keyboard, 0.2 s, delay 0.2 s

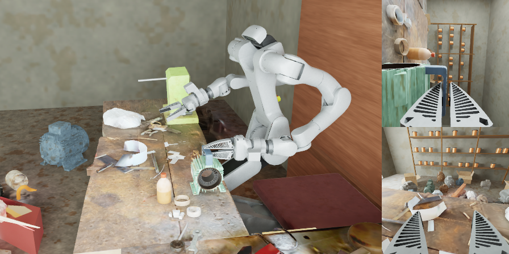R -133 676 2029, -88 37 -30, -33 -3 94, 119. L 64 669 1559, -99 0 -14, 0 -100 -1, 16. Camera 844, 0 34 94, 100 0 0

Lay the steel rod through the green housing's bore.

L> z22
